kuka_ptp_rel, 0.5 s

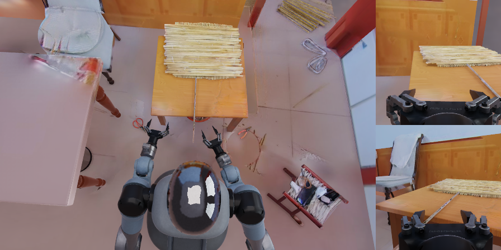R joints -94 71 19 116 8 8 -7, 390 -85 528, 89 45 -11, 45 -89 -1, 70. L joints 95 -81 -33 -128 -9 15 5, 419 203 560, 95 -15 -28, -15 -99 1, 104. Camera 48 17 1706, 29 2 -96, 6 -100 0

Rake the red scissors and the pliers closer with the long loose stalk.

R: PTP_REL {A1 3.61, A2 -0.69, A3 -5.20, A4 -5.98, A5 -1.43, A6 6.77, A7 -2.64}
